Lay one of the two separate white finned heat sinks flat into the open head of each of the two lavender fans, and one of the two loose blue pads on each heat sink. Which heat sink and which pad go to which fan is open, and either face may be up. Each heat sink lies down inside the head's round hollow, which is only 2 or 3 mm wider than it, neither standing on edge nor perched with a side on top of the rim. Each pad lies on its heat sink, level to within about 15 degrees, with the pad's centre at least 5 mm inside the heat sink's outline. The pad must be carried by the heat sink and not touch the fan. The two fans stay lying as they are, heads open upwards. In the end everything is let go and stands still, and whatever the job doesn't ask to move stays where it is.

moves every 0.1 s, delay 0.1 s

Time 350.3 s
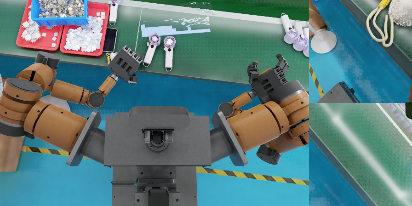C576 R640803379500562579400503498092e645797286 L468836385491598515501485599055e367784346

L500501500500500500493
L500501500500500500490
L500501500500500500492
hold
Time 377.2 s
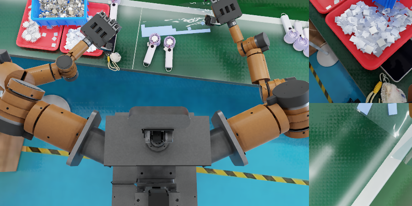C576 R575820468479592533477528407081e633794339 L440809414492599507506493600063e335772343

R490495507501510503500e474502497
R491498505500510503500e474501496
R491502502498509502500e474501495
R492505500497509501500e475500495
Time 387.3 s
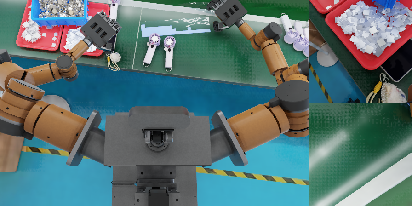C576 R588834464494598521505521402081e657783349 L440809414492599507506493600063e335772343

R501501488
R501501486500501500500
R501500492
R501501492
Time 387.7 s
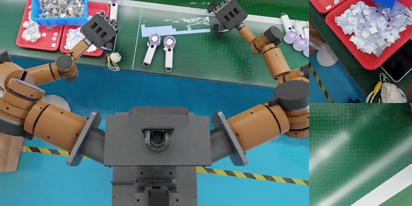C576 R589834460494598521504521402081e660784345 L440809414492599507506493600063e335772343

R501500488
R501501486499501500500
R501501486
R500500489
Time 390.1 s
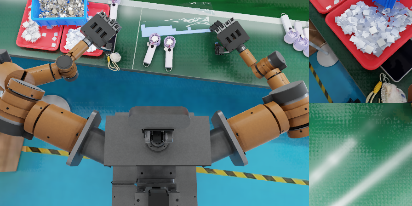C576 R590834428496598521498521402081e671789317 L440809414492599507506493600063e335772343

R499500489
R499500487500501500500
R500501486
R500501486500501500500
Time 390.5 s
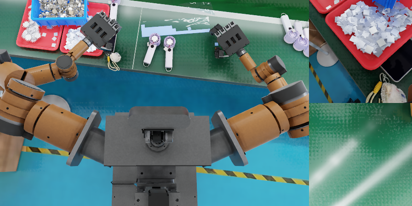C576 R590834422497598521496521402081e670790310 L440809414492599507506493600063e335772343

R500501490
R499500489
R499500487500501500500
R499501486
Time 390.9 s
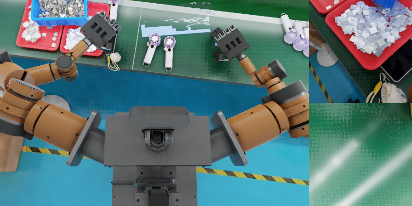C576 R590834417497598522495521402081e670790305 L440809414492599507506493600063e335772343

R499501486499501501500
R500500490
R500500490
R499500487500501500500
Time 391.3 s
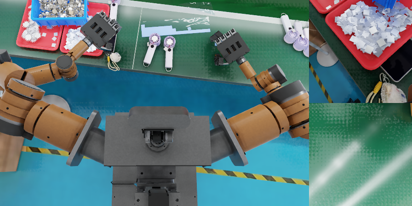C576 R589834412497598521494521402081e669790299 L440809414492599507506493600063e335772343

R499501486
R499501486500501500500
R500500490
R499500489
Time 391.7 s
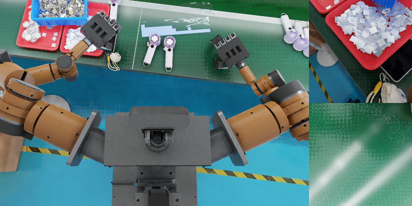C576 R589834406497598521493521402081e668790293 L440809414492599507506493600063e335772343

R499501487500501500500
R499501487
R499500488
R500500489500501500500
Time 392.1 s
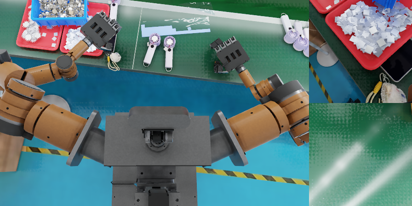C576 R589834401497598521492521403081e666790287 L440809414492599507506493600063e335772343

R500501490
R499501491
R499500492
R499500493499501500500
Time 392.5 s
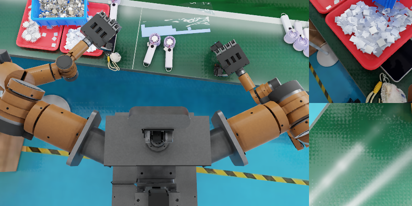C576 R589834397498598521491521403081e665789283 L440809414492599507506493600063e335772343

R499500493
R499500494
R500501495
R500500495
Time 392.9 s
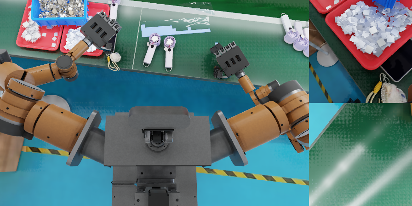C576 R588834394498598521490520403081e665789280 L440809414492599507506493600063e335772343

R500500495
R500501496
R500501498
R500500498
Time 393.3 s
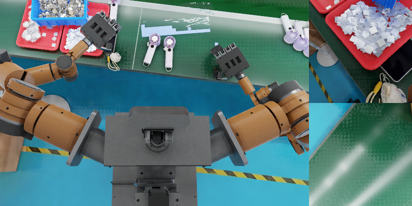C576 R588834393498598521490520403081e664788278 L440809414492599507506493600063e335772343

R500500497500501500500
R499500497
R499500497
R500500498
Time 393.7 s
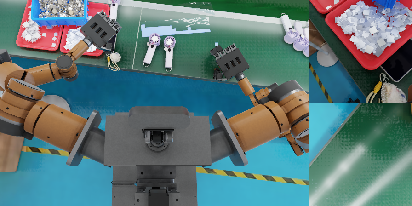C576 R588834392498598521489520403081e663788277 L440809414492599507506493600063e335772343

R500500498
R500500498
R500500498
R500500497
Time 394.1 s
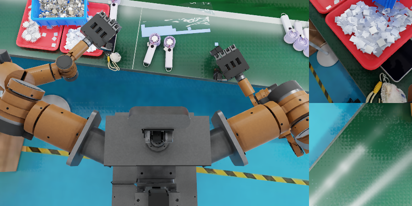C576 R588834391498598521489520403081e663788276 L440809414492599507506493600063e335772343

R500501497
hold
R500500499
R500500498
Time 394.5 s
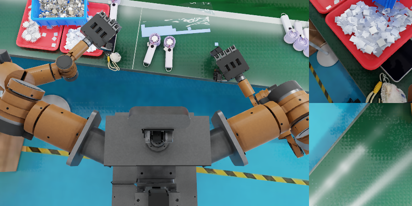C576 R588834390498598521489520403081e663788275 L440809414492599507506493600063e335772343

R500500498
hold
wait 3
R500495501
R500489503
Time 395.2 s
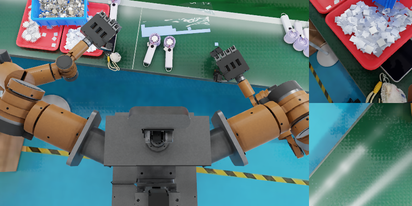C576 R588833390498598520489520403081e663787275 L440809414492599507506493600063e335772343

R500492503
R500495507
R500495511
R500494512
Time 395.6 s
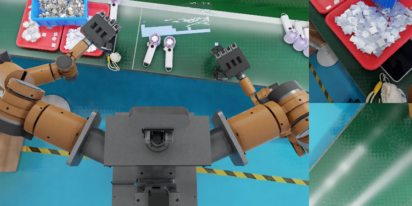C576 R588830393498598520489520403081e665788278 L440809414492599507506493600063e335772343

R500494513
R500494513501499500500
R501495511
R501497511
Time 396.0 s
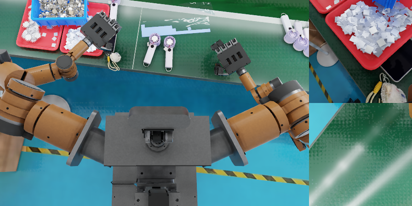C576 R588828398498598521490521403081e668788284 L440809414492599507506493600063e335772343

R500499513500499500500
R500500514e508500519
R501499514
R501500513500499501500
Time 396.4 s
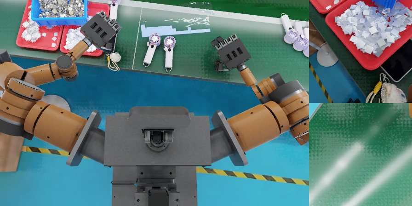C576 R589828404498598521491521403081e670789291 L440809414492599507506493600063e335772343

R501500514
R500499509500499499500
R500499509
R501500513
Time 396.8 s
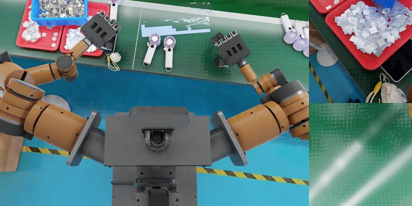C576 R589828408498598521492521402081e671789297 L440809414492599507506493600063e335772343

R501499514500499500500
R501499514
R501500514
R500499514500499500500
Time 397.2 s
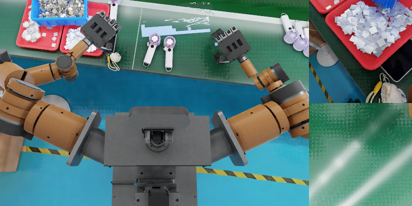C576 R589828414498598521493520402081e672789303 L440809414492599507506493600063e335772343

R500499509
R501500509
R501500512500499500500
R501499514
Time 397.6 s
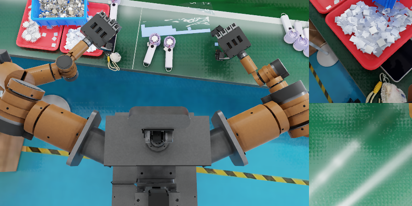C576 R589828419497598520494520402081e673788309 L440809414492599507506493600063e335772343

R501499514
R500499514501499500500
R500499514
R501500509
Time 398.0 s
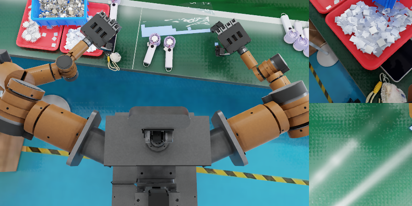C576 R590828425497598521495521402081e673787315 L440809414492599507506493600063e335772343

R501500508
R500501510500499500500
R500501510
R500501509
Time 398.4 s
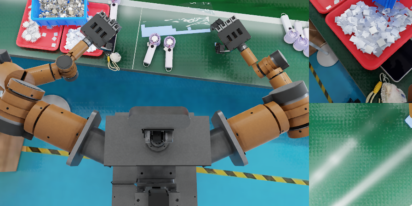C576 R590828429497598521496521402081e673787319 L440809414492599507506493600063e335772343

R500500507
R500500507
R500501507
R500501506
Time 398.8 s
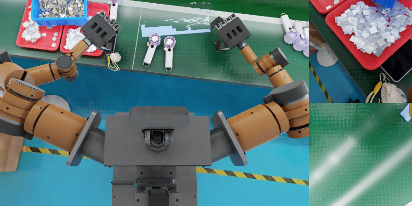C576 R590829432497598521496521402082e673786321 L440809414492599507506493600063e335772343

R500500505500499500500
R500500504
R500500504
R500500504
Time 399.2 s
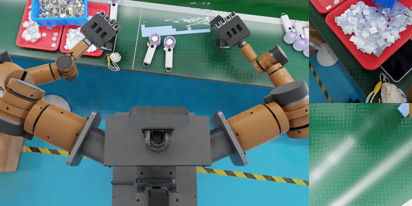C576 R590829434497598521497521402082e673786323 L440809414492599507506493600063e335772343

R500500503
hold
R500501502
R500502502
